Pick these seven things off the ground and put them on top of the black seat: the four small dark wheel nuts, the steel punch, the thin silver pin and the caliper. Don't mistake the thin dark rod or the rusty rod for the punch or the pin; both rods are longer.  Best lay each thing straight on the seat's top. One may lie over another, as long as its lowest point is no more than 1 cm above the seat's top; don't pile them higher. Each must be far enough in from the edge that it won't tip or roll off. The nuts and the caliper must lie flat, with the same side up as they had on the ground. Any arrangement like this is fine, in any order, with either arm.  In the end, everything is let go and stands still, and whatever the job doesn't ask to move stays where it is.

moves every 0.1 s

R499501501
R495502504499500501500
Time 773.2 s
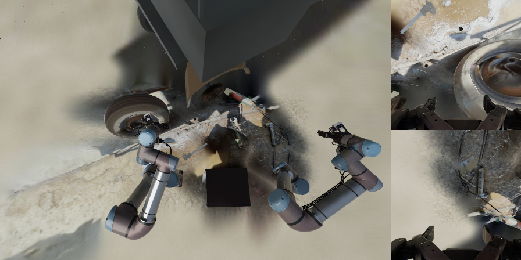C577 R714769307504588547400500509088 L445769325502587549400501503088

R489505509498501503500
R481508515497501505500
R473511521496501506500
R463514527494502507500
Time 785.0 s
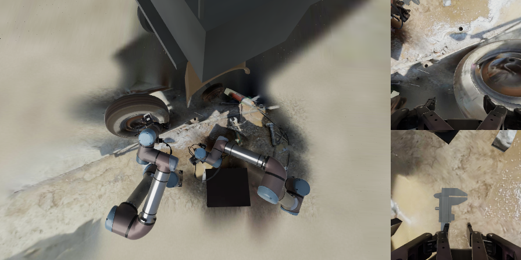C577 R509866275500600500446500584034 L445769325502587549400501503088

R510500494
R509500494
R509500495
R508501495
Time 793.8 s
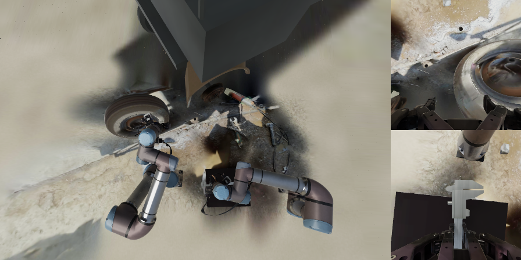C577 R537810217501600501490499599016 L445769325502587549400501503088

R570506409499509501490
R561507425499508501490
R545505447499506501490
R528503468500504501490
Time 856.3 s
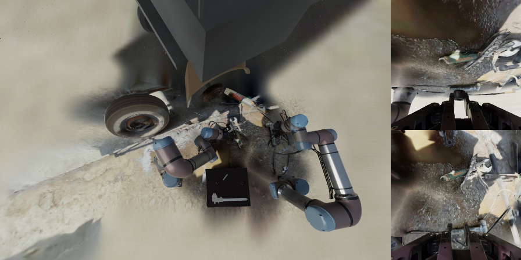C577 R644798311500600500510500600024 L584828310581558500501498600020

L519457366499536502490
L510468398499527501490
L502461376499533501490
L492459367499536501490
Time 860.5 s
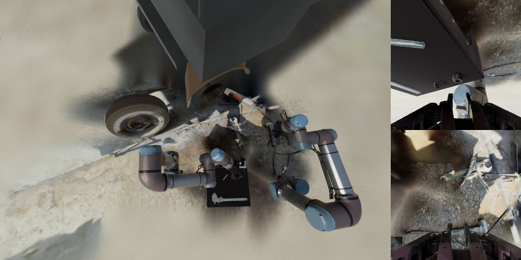C577 R644798311500600500510500600024 L587804237567561458554500584026

hold
hold
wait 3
L500503506499498501500
L502510523498492504500
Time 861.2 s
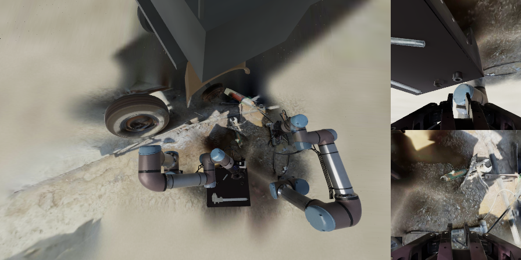C577 R644798311500600500510500600024 L587803237567561458554500584026

L502520549497482508500
L501533580495471513500
L495545613494458517500
L494539596495465515500
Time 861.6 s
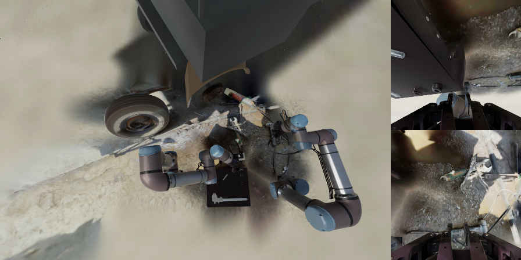C577 R644798311500600500510500600024 L587810254569566470534507594026

L483547619493456517500
L467555639492448518500
L469546615493456515500
L449554637492447516500
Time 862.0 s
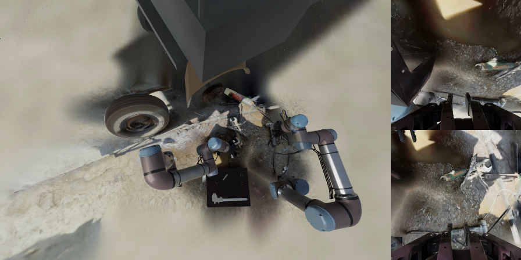C577 R644798311500600500510500600024 L583821284566575492495515599026

L458541601494460512500
L435550623492449514500
L447538593494461511500
L420548615493449513500
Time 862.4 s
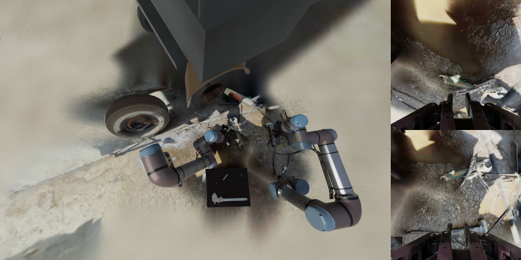C577 R644798311500600500510500600024 L570832311556582511457517589026

L435537587495461510500
L406546605494449511500
L424535579496461508500
L395543593495450510500
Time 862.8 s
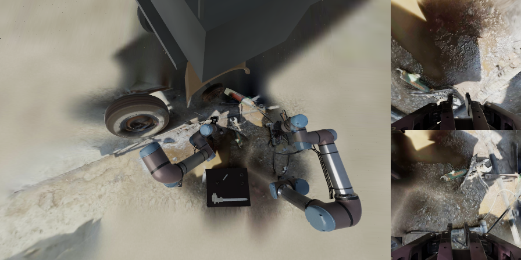C577 R644798311500600500510500600024 L552842335542587526426516566026

L417533569496462508500
L389540578496452509500
L414530557497463507500
L389535562498455508500
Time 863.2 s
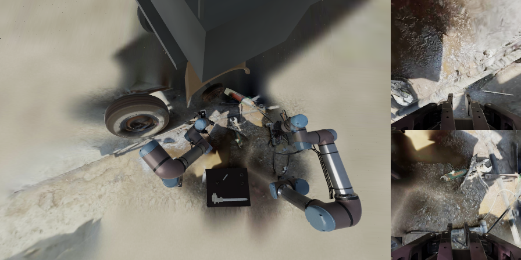C577 R644798311500600500510500600024 L529850353524590535407512535026

L373538560498451509500
L395531547499460507500
L387531542499458508500
L391528533500461507500
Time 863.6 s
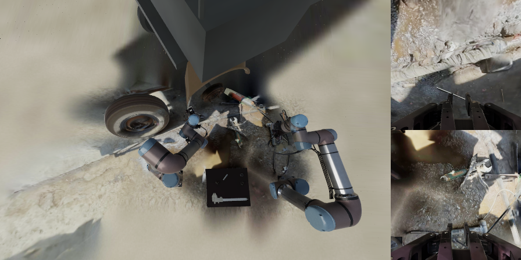C577 R644798311500600500510500600024 L502858366505592540400505499026

L398525527500464507500
L417520519500471506500
L443513511500480504500
L466508506500488502500
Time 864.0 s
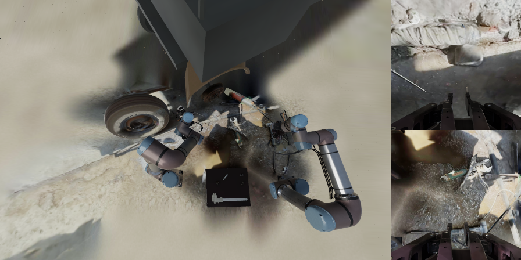C577 R644798311500600500510500600024 L483863371491591539403501476026

L482505503500494501500
L491503501500497501500
L495502500
L497501500
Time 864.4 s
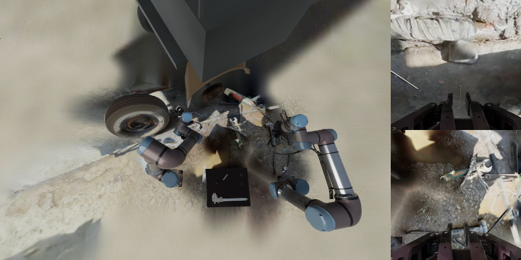C577 R644798311500600500510500600024 L479863372488591539404500471026

hold
hold
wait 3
L500502502
L499504504
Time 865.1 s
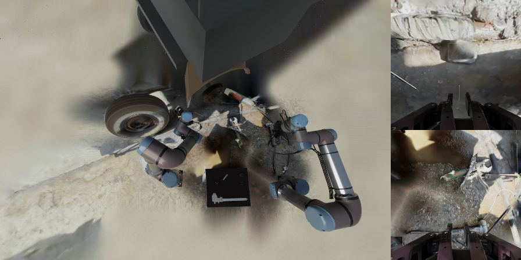C577 R644798311500600500510500600024 L478864372487591539405500470026

L498505505
L498505507
L498505507
L498505507
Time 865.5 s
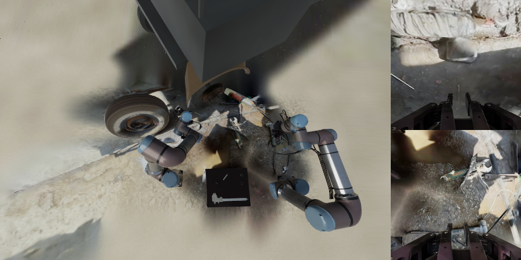C577 R644798311500600500510500600024 L477865373487591539404499470026

L499504507
L499504506
L499503505
L500503504
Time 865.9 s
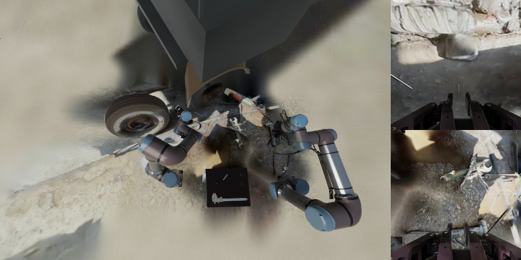C577 R644798311500600500510500600024 L477867375487591539404499470026

L500503503
L500503503
L500503503
L500503502
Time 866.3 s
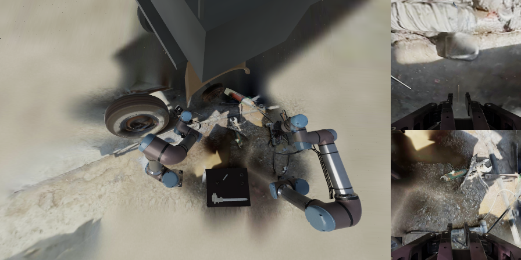C577 R644798311500600500510500600024 L477867375487591539404499470026

L500503502
L501503502
L501503502
L501504502
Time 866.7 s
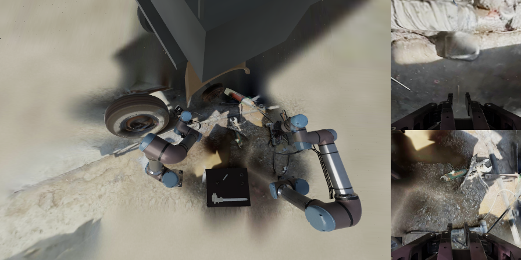C577 R644798311500600500510500600024 L477868375487591539404499470026

L500503502
L500503502
L500502502
L501502502
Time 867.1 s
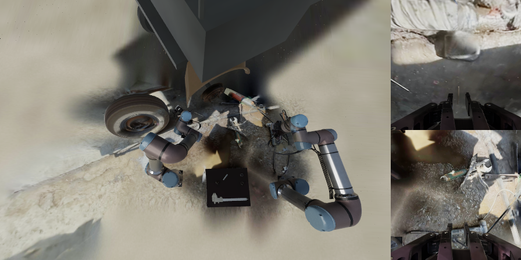C577 R644798311500600500510500600024 L476869375487591539404499470026

L501501502
L501500502
hold
hold
L501500501
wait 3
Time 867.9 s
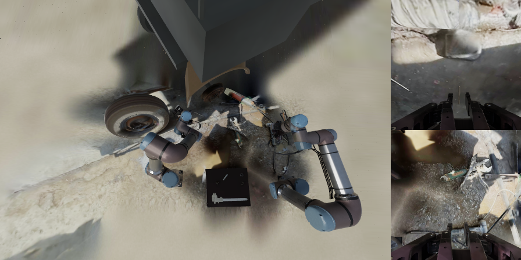C577 R644798311500600500510500600024 L477870376488591539404500470026

hold
hold
L500501500
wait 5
L499500499
L499498499
hold
hold
L500499499500499500475
L500499500500499500475
L500499500500499500475
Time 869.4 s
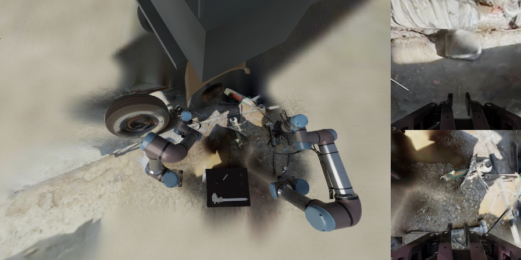C577 R644798311500600500510500600024 L477870376488591539405500470021

hold
L500499500500500500484
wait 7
L501495499
L501490497
